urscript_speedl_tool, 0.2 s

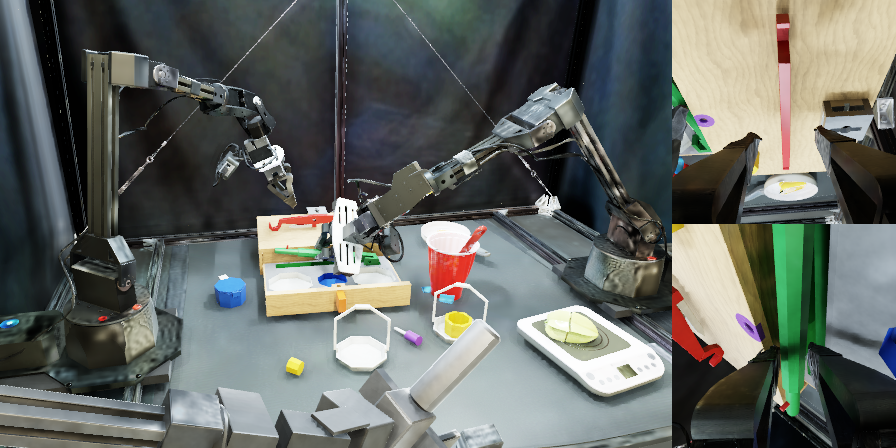R -29 469 962, -47 65 59, 2 68 -73, 16. L -93 391 1063, 33 94 5, -15 0 99, 33. Camera 525, 0 39 92, 100 -1 0

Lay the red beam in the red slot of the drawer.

speedl(in_tool([-0.001, 0.000, -0.001, 0.00, 0.00, 0.00]), a=5) # right
rq_move(255) # right
speedl(in_tool([0.000, 0.000, 0.000, 0.00, 0.00, 0.00]), a=5) # left
rq_move(119) # left
